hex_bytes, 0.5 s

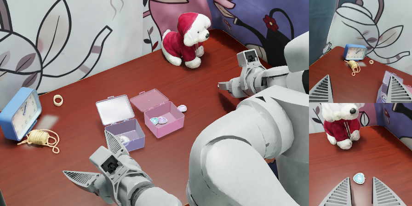R 237 965 1138, -22 64 74, 95 -1 30, 45. L -154 823 717, -54 35 76, 69 -33 64, 119. Base. Camera 1004, 0 68 74, 100 0 0

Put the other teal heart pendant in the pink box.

8247E28F28257CE8049D6800800800800800800021800800800
